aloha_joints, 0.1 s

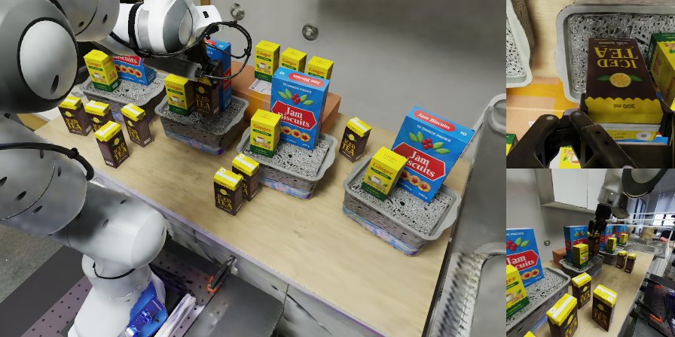R joints 10 -20 7 -145 -5 145 16, 488 135 236, 35 3 -94, -7 100 0, 62. Camera -161 -398 790, 59 34 -73, 52 -85 2
[0.175, -0.350, 0.117, -2.536, -0.091, 2.529, 0.279, 0.70]

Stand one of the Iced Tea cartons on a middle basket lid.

[0.165, -0.299, 0.113, -2.502, -0.109, 2.560, 0.265, 0.25]
